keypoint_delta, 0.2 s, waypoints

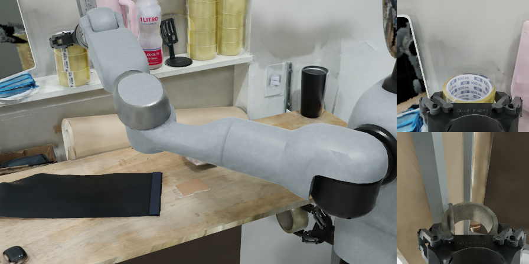R 253 839 1120, -83 -21 51, -11 97 23, 95. L -365 418 1349, -50 34 80, 85 0 53, 91. Camera 739, 0 46 89, 100 0 0

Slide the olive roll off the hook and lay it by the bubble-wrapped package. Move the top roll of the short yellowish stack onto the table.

R499498498498516504501482496 L500500500487500493511500507
